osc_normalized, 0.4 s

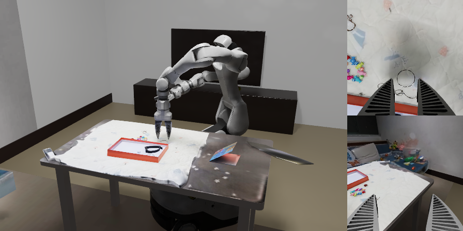R 354 -244 157, 93 4 -37, 3 -100 -1, 119. L 431 100 39, 0 0 -100, -91 41 0, 55. Camera 955 1754 808, -32 -88 -34, -94 34 0

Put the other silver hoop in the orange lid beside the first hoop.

[0.000, 0.000, 0.000, 0.000, 0.000, 0.000, -0.99, -0.007, -0.009, -0.063, 0.000, 0.000, 0.000, 0.07]
